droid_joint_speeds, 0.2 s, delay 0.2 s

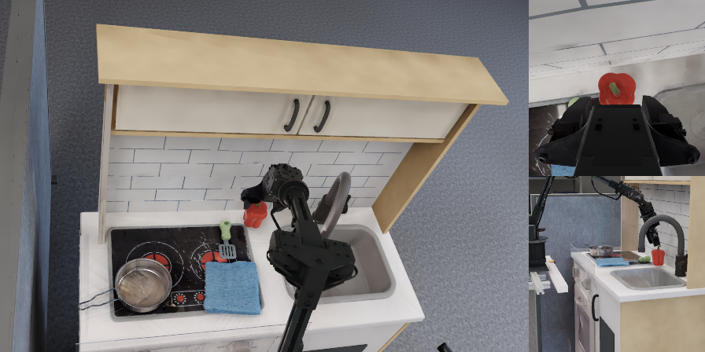R joints -13 23 4 6 43 -10, 409 -86 87, 33 -3 -94, -11 -99 0, 51. Camera -208 241 896, 62 -31 -72, -18 -95 25

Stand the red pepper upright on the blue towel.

[0.02, 0.18, -0.06, 0.00, -0.14, 0.02, 0.00]
